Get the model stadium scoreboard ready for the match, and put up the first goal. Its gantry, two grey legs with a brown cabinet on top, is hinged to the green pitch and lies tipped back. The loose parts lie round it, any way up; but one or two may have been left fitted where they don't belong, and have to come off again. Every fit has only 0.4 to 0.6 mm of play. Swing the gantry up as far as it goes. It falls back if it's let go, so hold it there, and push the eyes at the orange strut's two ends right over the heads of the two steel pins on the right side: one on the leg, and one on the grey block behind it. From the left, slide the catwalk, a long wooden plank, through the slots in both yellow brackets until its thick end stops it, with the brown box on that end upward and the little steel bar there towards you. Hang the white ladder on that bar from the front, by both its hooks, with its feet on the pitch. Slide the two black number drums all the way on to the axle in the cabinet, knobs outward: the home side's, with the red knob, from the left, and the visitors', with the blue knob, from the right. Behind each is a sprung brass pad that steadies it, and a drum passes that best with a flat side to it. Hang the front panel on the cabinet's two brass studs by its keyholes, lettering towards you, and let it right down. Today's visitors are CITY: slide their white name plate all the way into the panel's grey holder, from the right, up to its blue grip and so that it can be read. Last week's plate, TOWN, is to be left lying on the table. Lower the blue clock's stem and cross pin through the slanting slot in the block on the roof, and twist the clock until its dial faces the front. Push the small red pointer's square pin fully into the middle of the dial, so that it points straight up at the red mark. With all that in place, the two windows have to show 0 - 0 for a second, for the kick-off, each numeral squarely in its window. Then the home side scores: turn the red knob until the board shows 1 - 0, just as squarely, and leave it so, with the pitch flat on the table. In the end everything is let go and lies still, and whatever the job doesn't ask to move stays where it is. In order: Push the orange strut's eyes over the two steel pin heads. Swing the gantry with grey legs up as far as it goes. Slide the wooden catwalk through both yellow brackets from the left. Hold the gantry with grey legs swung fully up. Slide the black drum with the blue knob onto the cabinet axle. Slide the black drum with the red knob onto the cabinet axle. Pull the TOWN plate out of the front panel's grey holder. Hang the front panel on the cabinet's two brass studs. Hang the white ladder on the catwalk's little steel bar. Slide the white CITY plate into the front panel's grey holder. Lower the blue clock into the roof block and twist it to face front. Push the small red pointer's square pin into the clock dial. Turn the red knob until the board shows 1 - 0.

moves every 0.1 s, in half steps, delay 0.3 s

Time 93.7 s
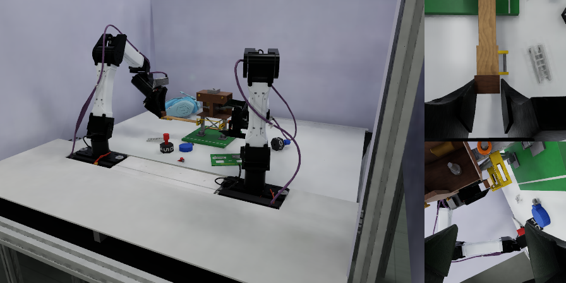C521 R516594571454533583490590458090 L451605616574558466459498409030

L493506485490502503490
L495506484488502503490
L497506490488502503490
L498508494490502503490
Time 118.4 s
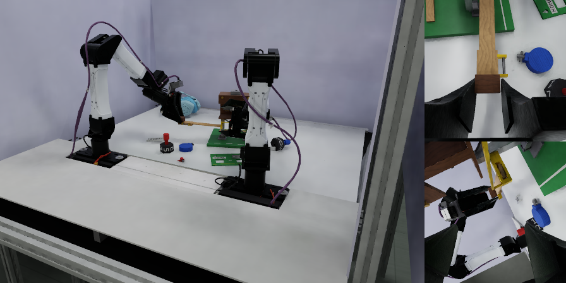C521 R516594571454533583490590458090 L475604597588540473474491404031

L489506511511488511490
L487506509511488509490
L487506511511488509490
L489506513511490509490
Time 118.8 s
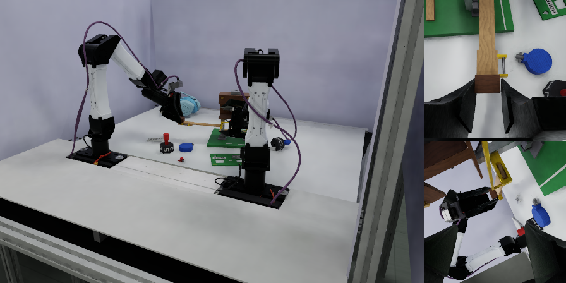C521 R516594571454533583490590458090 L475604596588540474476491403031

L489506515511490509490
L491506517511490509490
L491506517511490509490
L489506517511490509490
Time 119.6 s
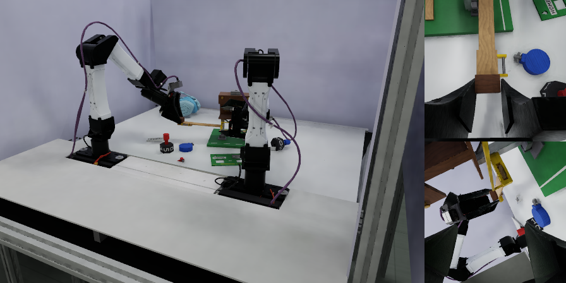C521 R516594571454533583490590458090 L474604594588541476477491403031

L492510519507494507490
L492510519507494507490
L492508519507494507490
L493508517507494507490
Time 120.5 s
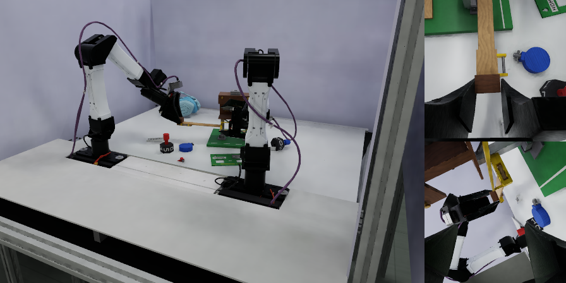C521 R516594571454533583490590458090 L474604594587542477477493403031

L499502512
L499502512
L499500512
L499500510
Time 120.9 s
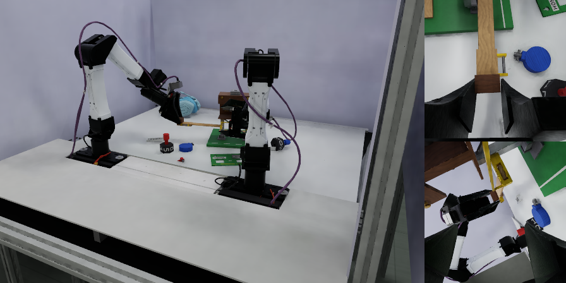C521 R516594571454533583490590458090 L474604594587543477478493403031

L499500510
L499500508
L500500506
L500502504
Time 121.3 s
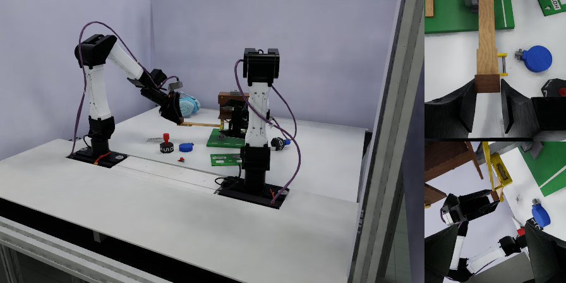C521 R516594571454533583490590458090 L474604594587544478478494403031

L500500504
L500502504
L500500504
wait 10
L502500502500498500490
L502500502500494500490
L500500500500494500490
L500500498500492498490
L500500496500492498490
L498500494502492498490
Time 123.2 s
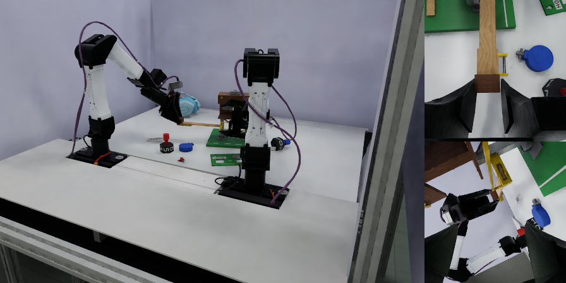C521 R516594571454533583490590458090 L474604595587544478479494402031

L498498494502492500490
L499498492502492500490
L499498492502492500490
L499500492502492500490
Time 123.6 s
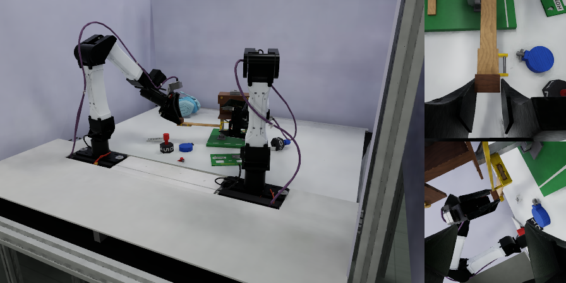C521 R516594571454533583490590458090 L473605595588543480481494402031

L499500492500492500490
L499500492502492500490
L499500488500494502490
L497502486500494502490
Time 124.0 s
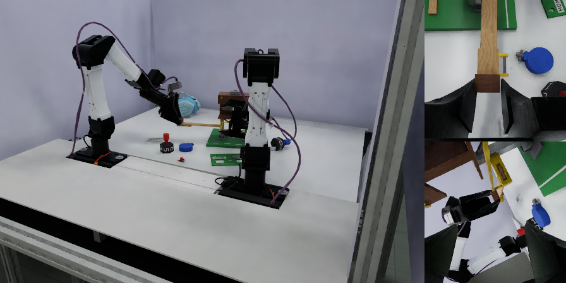C521 R516594571454533583490590458090 L473605594589543482483494402031

L497502488
L499502490
L503502492
L505502490
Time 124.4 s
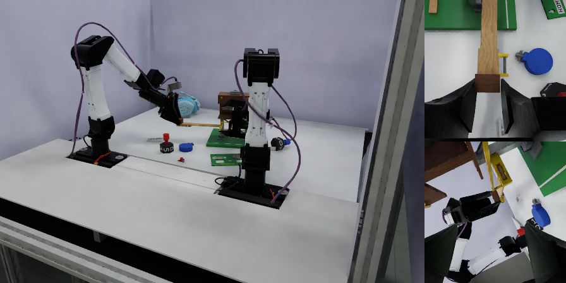C521 R516594571454533583490590458090 L473605594589543483485494401031

L507502493
L509502493
L511502491
L513502489
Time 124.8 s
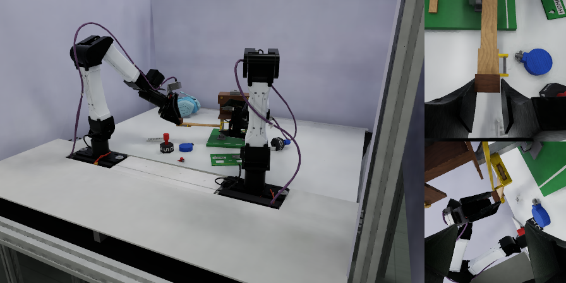C521 R516594571454533583490590458090 L473605593589543484485494401031

L513502489
L513500491
L513500493
L513498493
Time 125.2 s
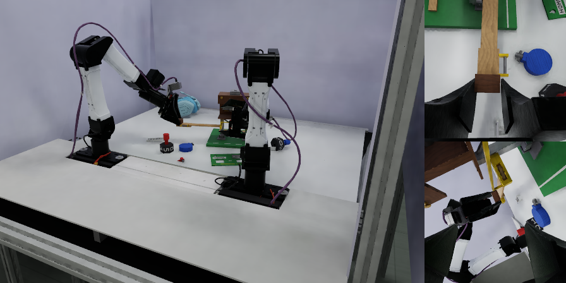C521 R516594571454533583490590458090 L473605593589544485487493401031

L513498493
L513498493
L513498493
L513498493
L513498493
L513498493
L513498493
L513498493
L513498493
L513498493
L513498493
L511500493504502498505
L509500493506502500500
L509500493508502501500
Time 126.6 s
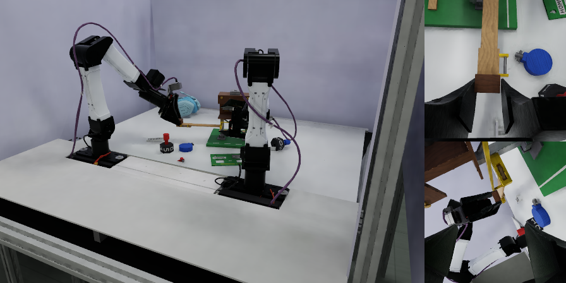C521 R516594571454533583490590458090 L473605593589544485487493401031

L509498491508504501500
L509494489510504499500
L507494489510504499500
L509492491510506497500
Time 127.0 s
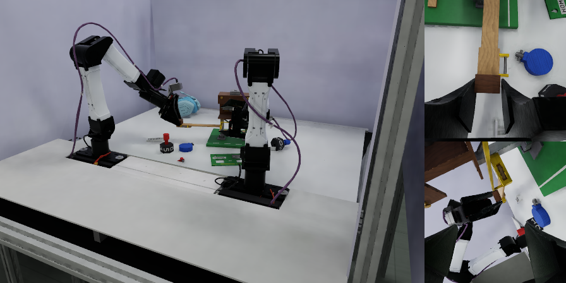C521 R516594571454533583490590458090 L473606593588545486489492401032

L509492491510506497500
L511492491510508497500
L513492491510508497500
L515492489510508497500
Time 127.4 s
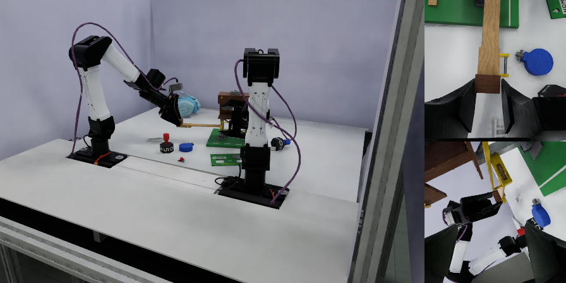C521 R516594571454533583490590458090 L473606593588546488490492401032

L517492489510508495500
L519492489510508495500
L519490489510508495500
L519490489510508495500
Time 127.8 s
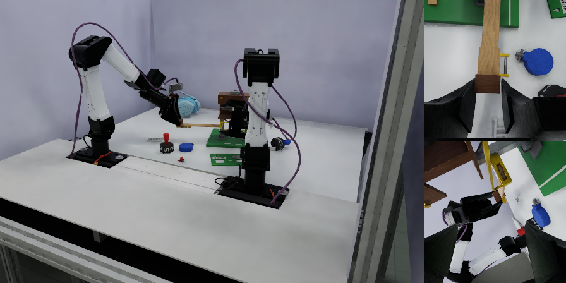C521 R516594571454533583490590458090 L473606593587547488490493401032

L517490491511508493500
L517488491511510493500
L517488489511510493500
L517488489511510493500
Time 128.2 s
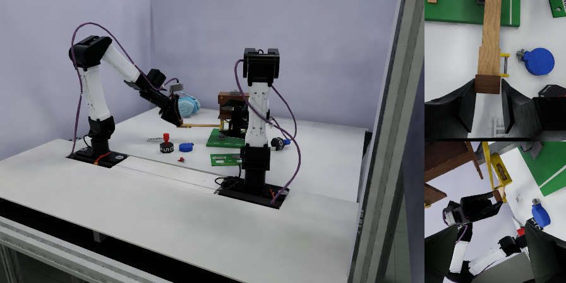C521 R516594571454533583490590458090 L473606593587548489491493401032

L517488491509510493500
L517486491509510491505
L514484495507510491500
L512484495507508491500
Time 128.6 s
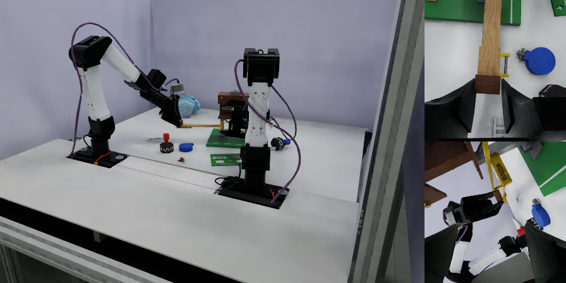C521 R516594571454533583490590458090 L473607593586549489491493401032

L512482495505508490500
L510484495503508490500
L509486493503508492500
L505488492500506494500
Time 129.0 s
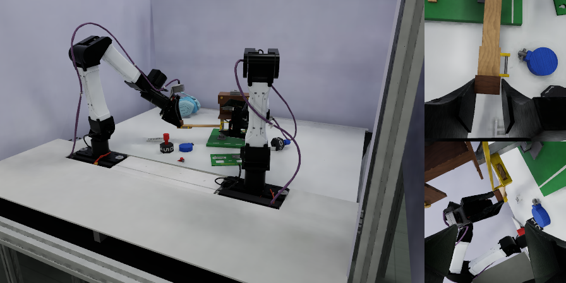C521 R516594571454533583490590458090 L474607593586550490491496400032

L500492494498504496500
L498496494
L498498494
L496500496
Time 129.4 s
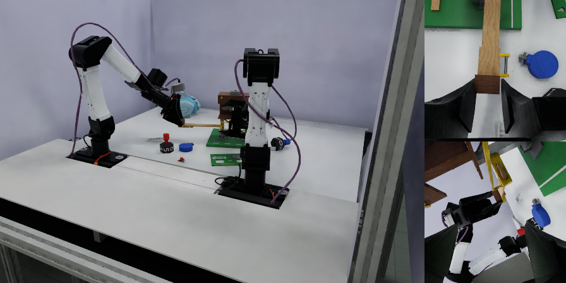C521 R516594571454533583490590458090 L475606593588547490489498401031

L496502498
L496504498
L496504498
L496504498
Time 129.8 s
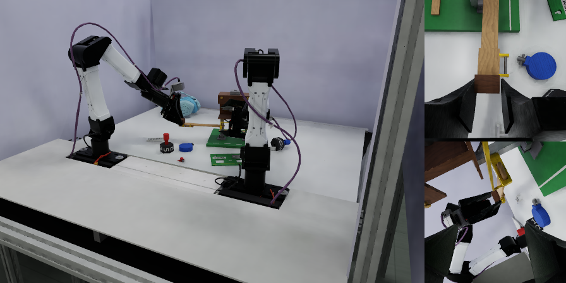C521 R516594571454533583490590458090 L476605593588546489488498401031

L496504498
L496504498
L498504498
L500504498498498502500
L504502500500496502500
L506500500
L508500503500494500500
L510500501502492500500
L512498499502492500500
L514498501502492500500
L515498507504490500500
L515502509502490502500
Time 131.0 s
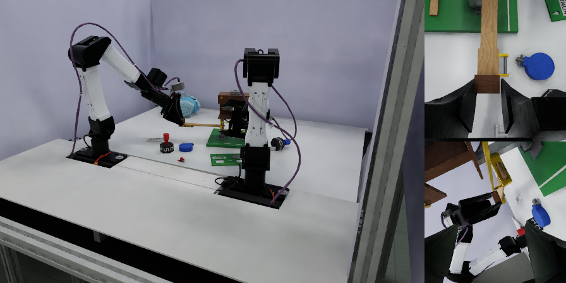C521 R516594571454533583490590458090 L476605592588545488487498401031

L517502509504492502500
L517504509504492502500
L519504510502492502500
L521506510502492502500
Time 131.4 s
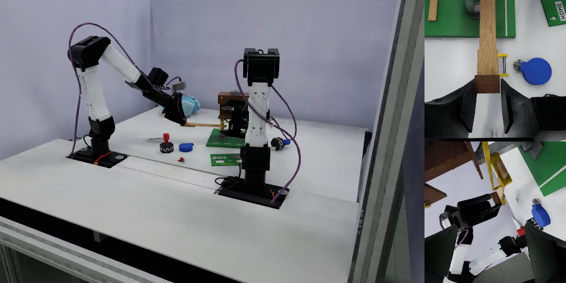C521 R516594571454533583490590458090 L478604591589545488488498401030

L521506510502492502500
L523506510502492502500
L523506510500494502500
L525506510500494502500
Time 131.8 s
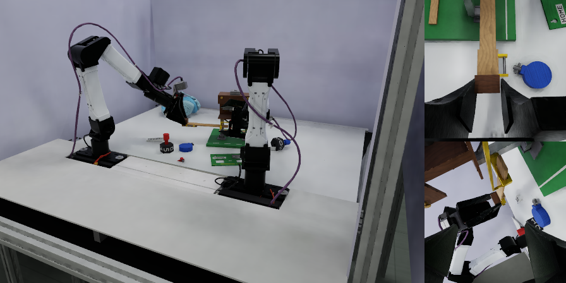C521 R516594571454533583490590458090 L480604590589545489488499401030

L525506510500494504500
L525506508500494504500
L526506506500496504500
L519506508
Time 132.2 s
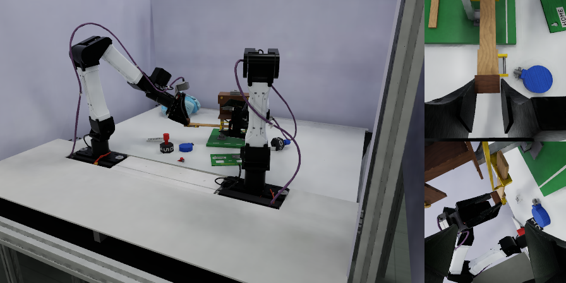C521 R516594571454533583490590458090 L482604590589544489488499401030

L515504507
L511506507500494504500
L511504507500494504500
L511504509500494504500
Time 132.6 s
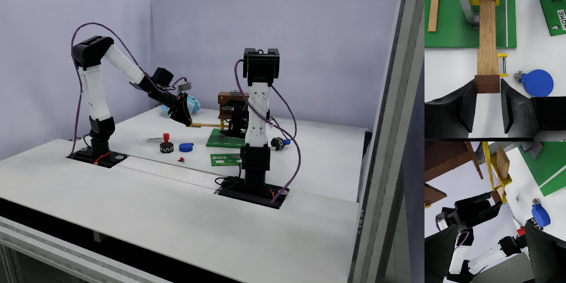C521 R516594571454533583490590458090 L483604590589545489488500401030

L509506509500494504500
L509506509
L505506508
L501504508
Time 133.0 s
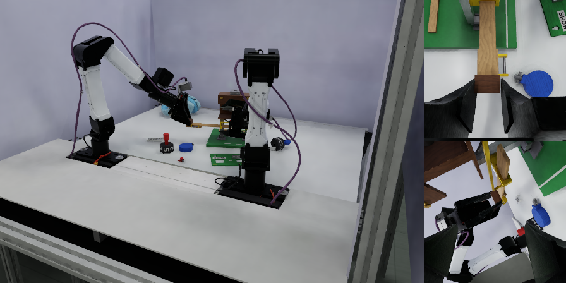C521 R516594571454533583490590458090 L484604589589545489488499401030

L497502508
L497502508
L497502508
L497502508
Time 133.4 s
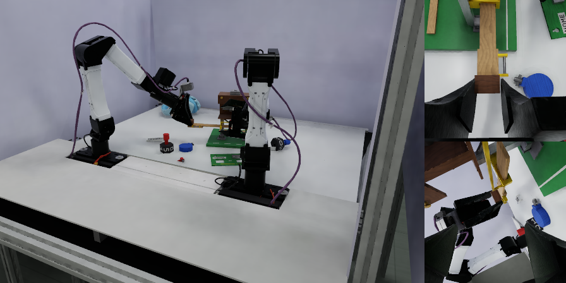C521 R516594571454533583490590458090 L485604589588545489489499401030

L497502508
L498502506
L498502504
L500502504
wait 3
L504500502500500500500
L510500503500502498500
L516498503
L520496504
L522492504
L526486504
L532484503502502494500
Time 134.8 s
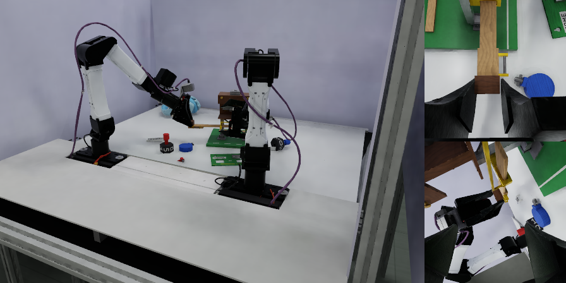C521 R516594571454533583490590458090 L486606590588547489489497401031

L536478503503502492500
L540476501503502490500
L540472499503502490500
L542472499503504488500
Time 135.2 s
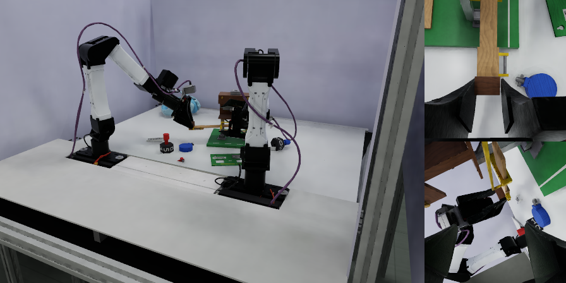C521 R516594571454533583490590458090 L486608590587549489490497401031

L542472497503504488500
L542472497503504486500
L541470495503504486500
L541470495503504486500
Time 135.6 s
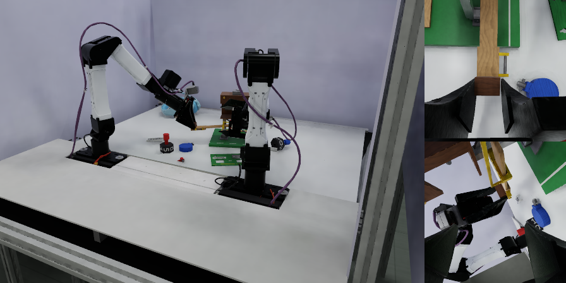C521 R516594571454533583490590458090 L489608590586550490490497401031

L541470495503506486500
L539470495503506484500
L539468495503508484500
L535468495503508484500
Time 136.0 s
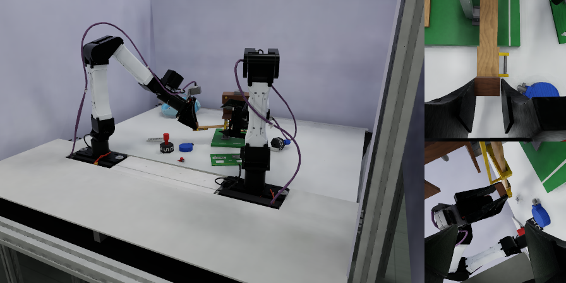C521 R516594571454533583490590458090 L491609590585551491491496400031

L533468495503508484500
L531468494503508484500
L529468494503508484500
L529468494503508484500
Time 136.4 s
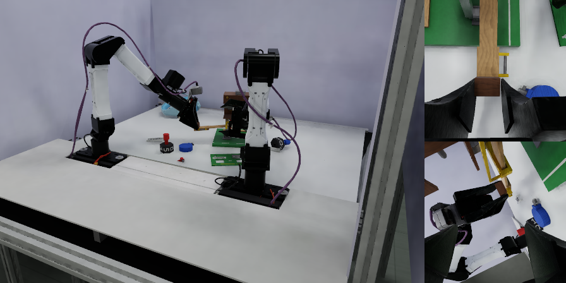C521 R516594571454533583490590458090 L492609590585551491491496400031

L529468492503508484500
L529468494503508484500
L529468494503508484500
L529468494503508484500
L529468492503508484500
L529468494503508484500
L529468494503508484500
L531468494503508484500
L529468494503508484500
L529468494503508484500
L500500500500500500500
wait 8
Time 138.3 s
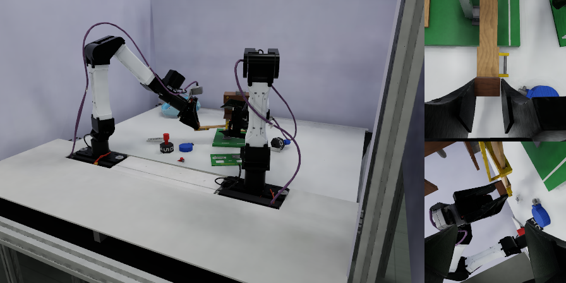C521 R516594571454533583490590458090 L492609590585551491491496400031

hold
hold
hold
hold
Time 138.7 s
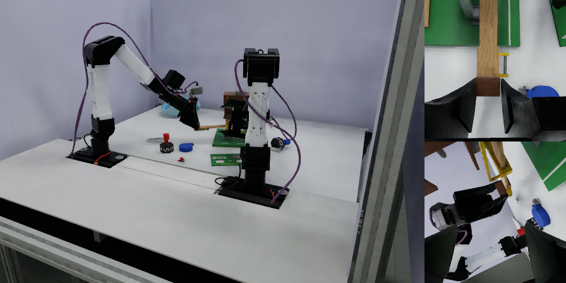C521 R516594571454533583490590458090 L492609590585551491491496400031

hold
L502498500500500500508
hold
L500494502500500498500
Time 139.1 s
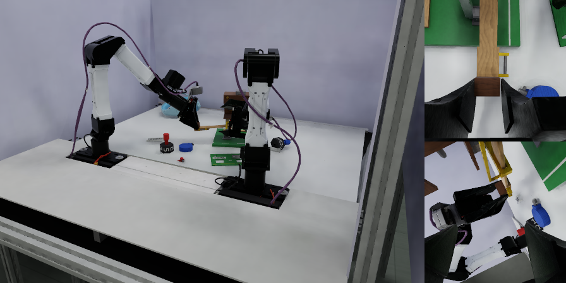C521 R516594571454533583490590458090 L492609590585551491491496400031

L500492504500500496500
L500490504
L500486502502500494500
L500484502503500492500
L500482502503500492500
L500480502503500490500
L500476502503500490500
L500474500503502488500
L500472500503502486500
L500470500505502486500
L498470498505502486500
L500470496505502486500
L498472496503502486500
L498474496503502488500
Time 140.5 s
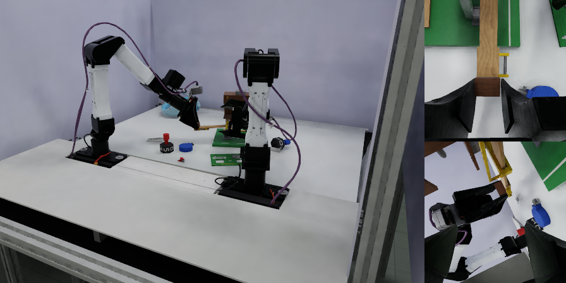C521 R516594571454533583490590458090 L492608590585551491491496400031

L498474498503502488500
L498474496503502488500
L498474496503502488500
L500476496503502488500
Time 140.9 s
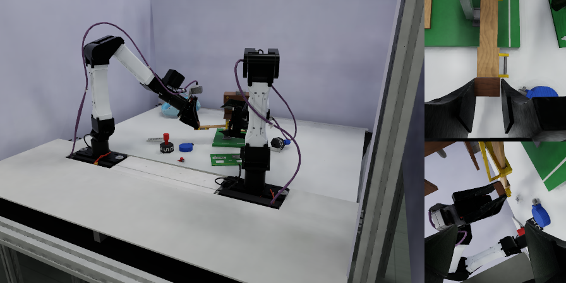C521 R516594571454533583490590458090 L492608590586551491491497400031

L498488496500504494500
L494504496
L490514495496502504500
L490516495496502506500
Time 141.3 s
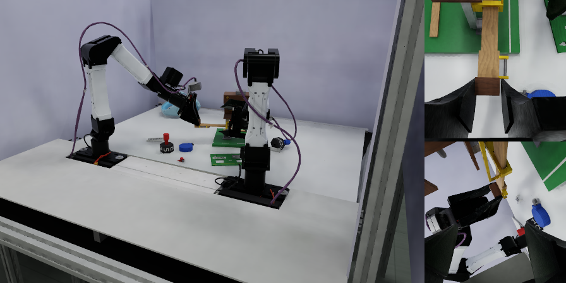C521 R516594571454533583490590458090 L493604590589545492491500400031

L490516495498500506500
L492514495498500506500
L494514496498500506500
L494512496
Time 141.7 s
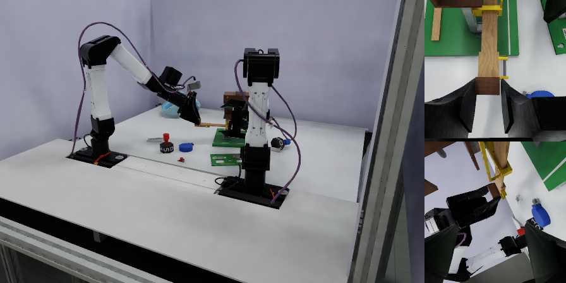C521 R516594571454533583490590458090 L493603590589544491490500400031

L494512496
L496510498
L496508498
L498506500
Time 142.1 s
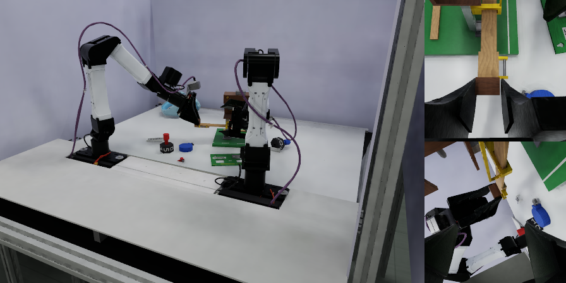C521 R516594571454533583490590458090 L493603590589544491490499400031

L500504500
L500504500
L500504500
hold
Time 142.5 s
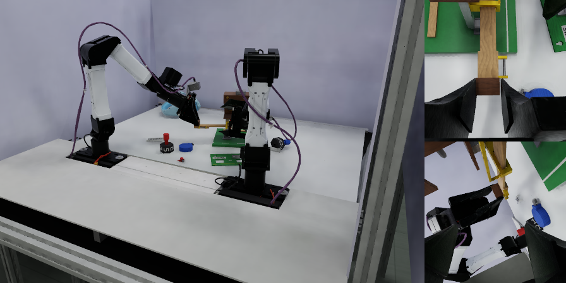C521 R516594571454533583490590458090 L492604589589545491490499400030

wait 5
L500504502
L500504502500500500490
hold
hold
hold
hold
L498504500500500502490
L498504500
L498502496
L500500494
L502498494500500504490
L502496496
L502494496
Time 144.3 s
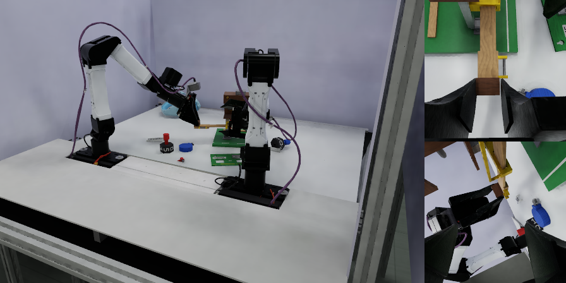C521 R516594571454533583490590458090 L492604590589546491490499401030

L504492496
L506490496
L506486496500502504490
L508484497
L512484497
L514484497
L516486497
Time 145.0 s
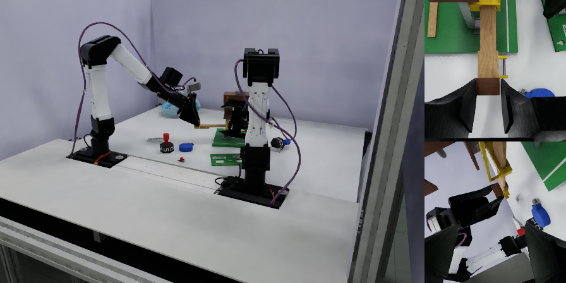C521 R516594571454533583490590458090 L492604589588546491490499400030

L518486497
L518486495
L518486495
L518486495
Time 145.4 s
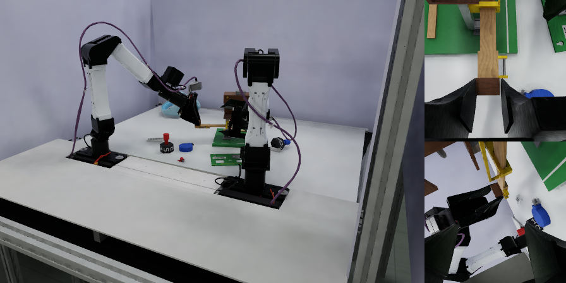C521 R516594571454533583490590458090 L493604589588547490490499401030

L518486495
L520484496
L520484496
L520484496
